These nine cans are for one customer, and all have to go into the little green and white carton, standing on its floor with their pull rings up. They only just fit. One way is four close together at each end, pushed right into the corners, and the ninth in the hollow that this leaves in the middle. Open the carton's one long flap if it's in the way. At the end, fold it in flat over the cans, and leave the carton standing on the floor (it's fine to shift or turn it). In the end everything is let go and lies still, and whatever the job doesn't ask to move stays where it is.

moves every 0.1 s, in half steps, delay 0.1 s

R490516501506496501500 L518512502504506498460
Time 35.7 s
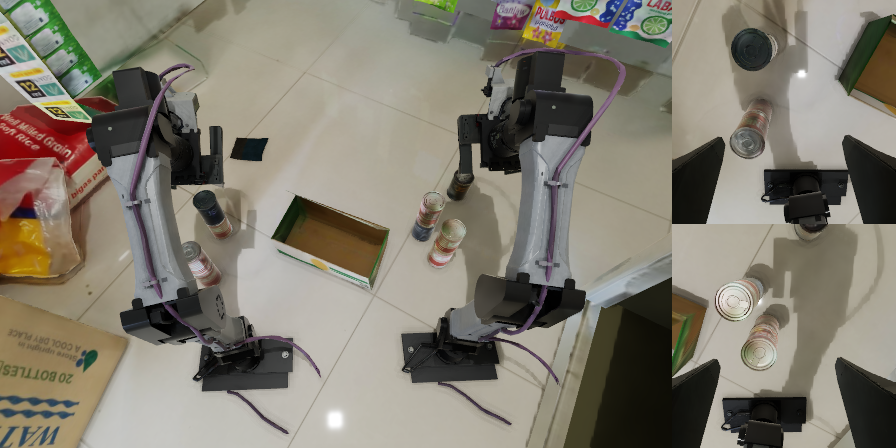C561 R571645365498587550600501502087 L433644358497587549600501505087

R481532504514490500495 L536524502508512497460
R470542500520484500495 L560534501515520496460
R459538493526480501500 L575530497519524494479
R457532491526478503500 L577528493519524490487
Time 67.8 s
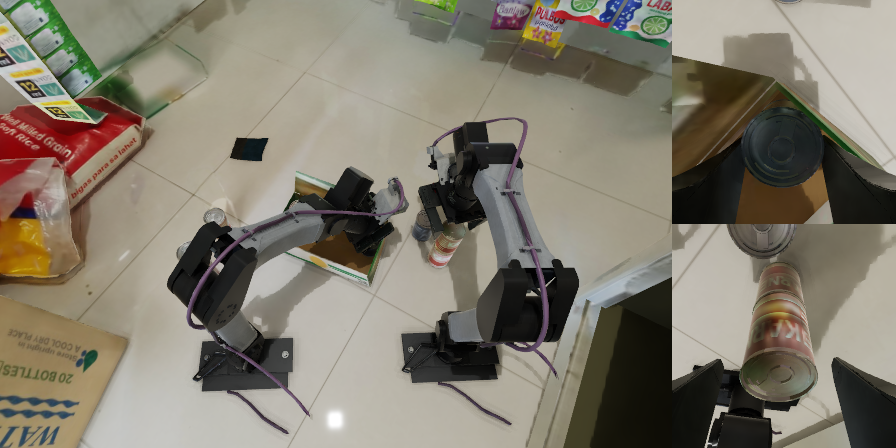C561 R563683352496599517597500525082 L521702358562575524536500407053

R500500500500500500460 L500502502500500500514
R500500500500500500460 L500502502500500502505
R500500500500500500475
R498500502500500500487 L496506498
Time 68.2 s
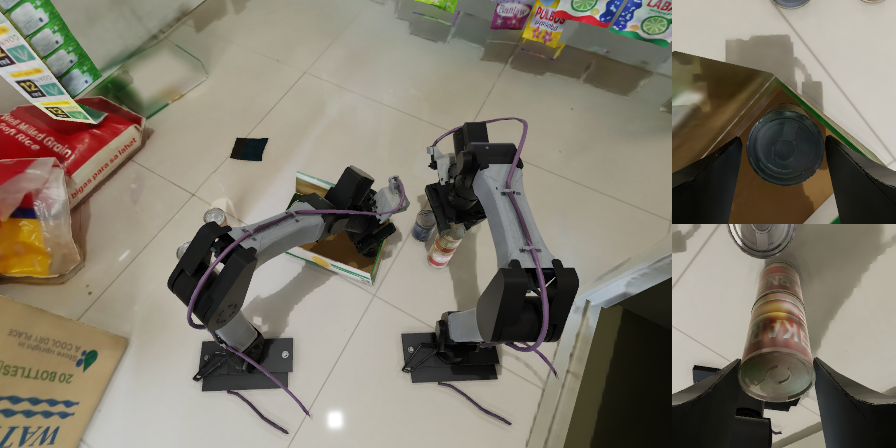C561 R563683352496599517597500525053 L522700359562574525536501407058

R498500502500500500487 L493512495
R500500502500500500487 L493512495
L493512495
L493490495502498498500
L494470497507498495500
L494440497509498491500
L494412497513498489500
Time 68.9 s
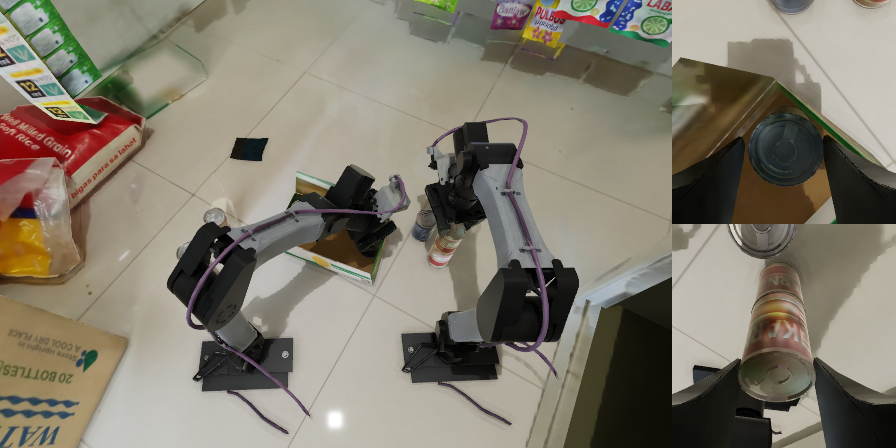C561 R563683352496599517597500525053 L522698359563573526536502407057

L494422499511498491500
L478426497509496495526
L455436489502494502526
R498482498508500499490 L431448486499484506514
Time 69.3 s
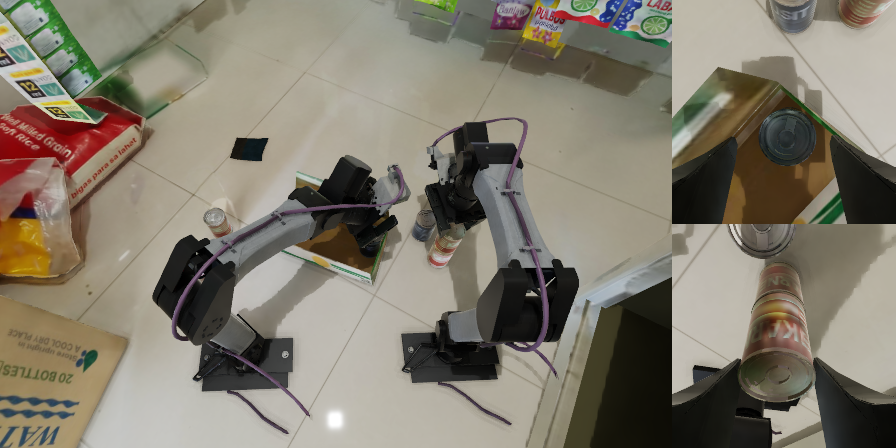C561 R563683352496599517597500525053 L521688358565571528536503407076

R499466494518500498490 L418452492501476508500
R499460492522500499490 L424468497501476508500
R491446491522500499490 L422478497499474510500
R485440492516498500490 L414484494499474512500
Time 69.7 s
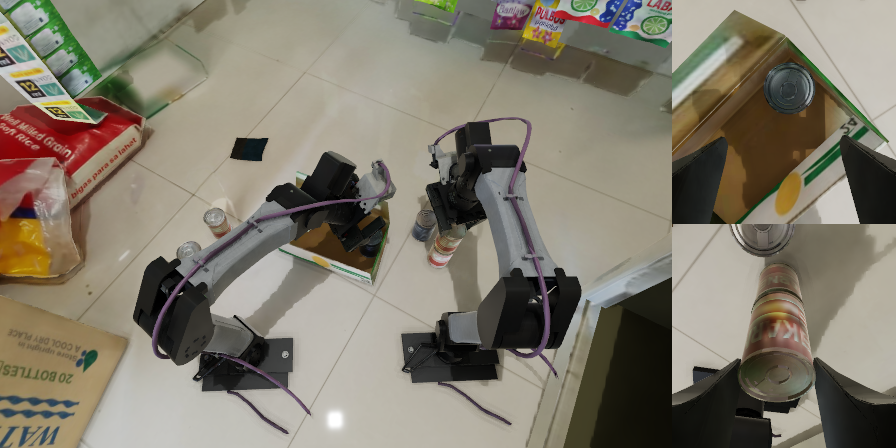C561 R563681351496598521597499525053 L511682355559574531544503410083

R481434494512498499490 L402482491499474512500
R481438504516498500490 L424484493501480508500
R465454506514492500490 L423490491499480508500
R448466498510486499490 L415498484495480511500
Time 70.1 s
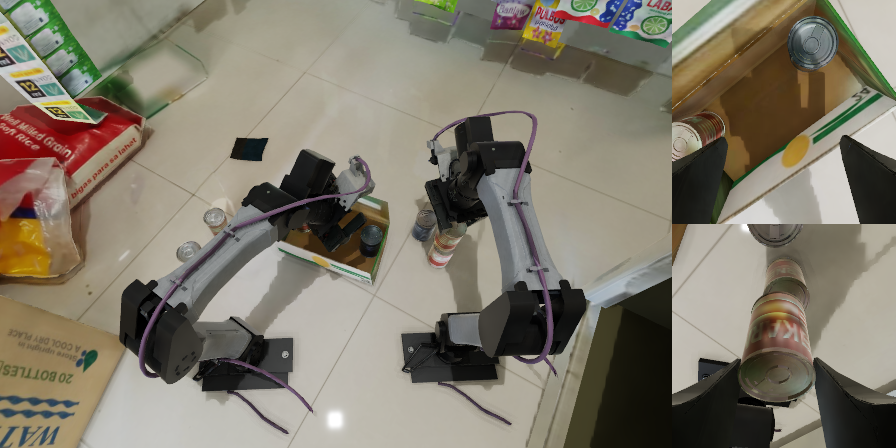C561 R560675350494597523596499528053 L498678353551578537554504416083

R434470494510482499490 L401496482494476513500
R452472498510488499490 L425496487499482512500
R448474498510490501490 L425494487501484512500
R436474497508488501490 L416496482496484514500
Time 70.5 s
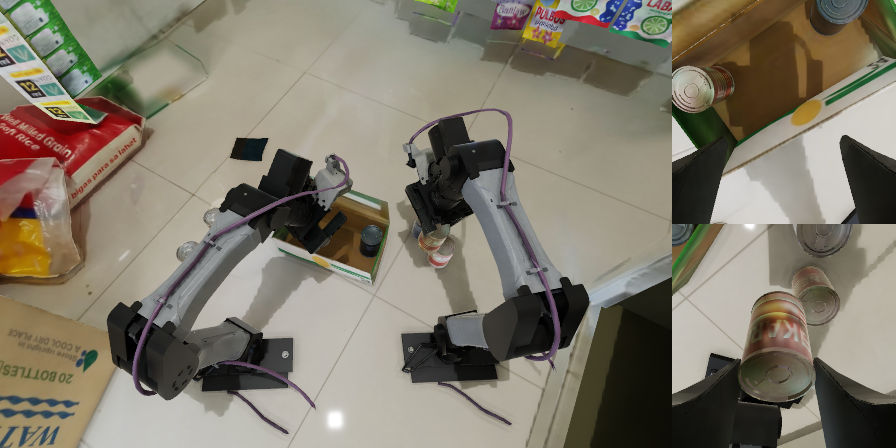C561 R550674349491597522592500540053 L486677350543582538562504422083

R418476494508484501490 L401492482498480514500
R440478497508490501490 L427490489503486510500
R440480497508492501490 L429488490503486512500
R434478500510490501490 L419488483498484514500
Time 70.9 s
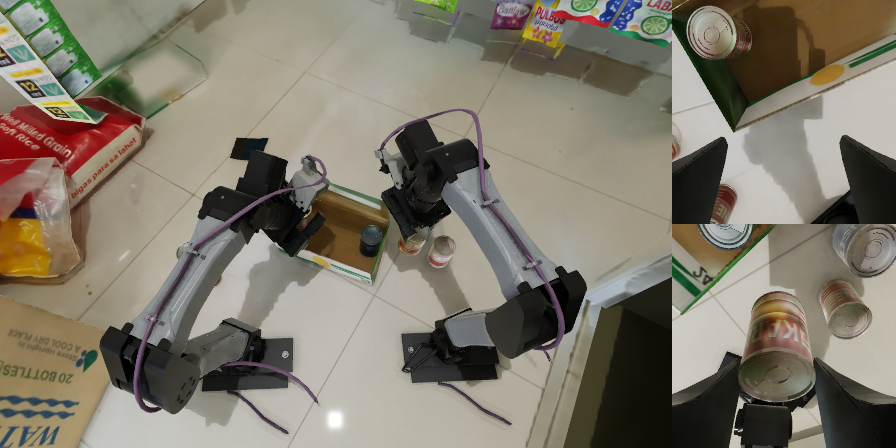C561 R539674347488597519587501550053 L474676348535585540570505428083

R418478498510484501490 L406488481498482516500
R437478503510490501490 L427486487501488512500
R441478505510490503490 L429488486501488512500
R441478505512488503490 L421490483499486512500
